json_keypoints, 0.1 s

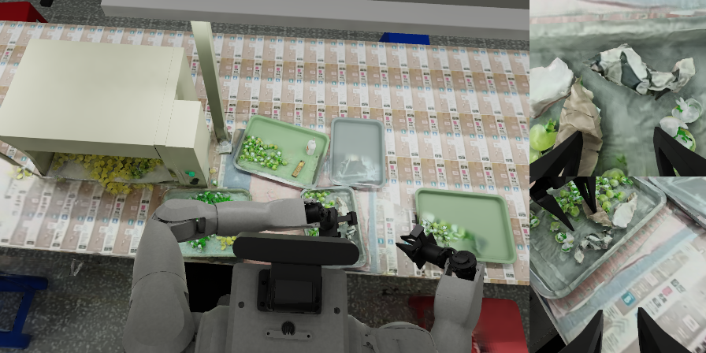R 337 -404 154, 45 55 -70, 77 -64 0, 26. L 401 -211 34, 3 -51 -86, -100 -8 2, 56. Camera 40 46 1297, 40 1 -92, 7 -100 2
{"right": {"points": [283.1, -469.4, 238.0, 319.3, -388.9, 153.5, 355.1, -418.3, 153.5]}, "left": {"points": [397.8, -149.6, 136.8, 363.3, -214.4, 34.6, 438.9, -208.0, 33.2]}}

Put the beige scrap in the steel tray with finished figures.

{"right": {"points": [283.1, -469.5, 238.0, 318.6, -388.3, 153.5, 355.8, -418.9, 153.5]}, "left": {"points": [398.1, -139.4, 156.8, 362.6, -203.3, 54.0, 439.9, -196.7, 52.6]}}
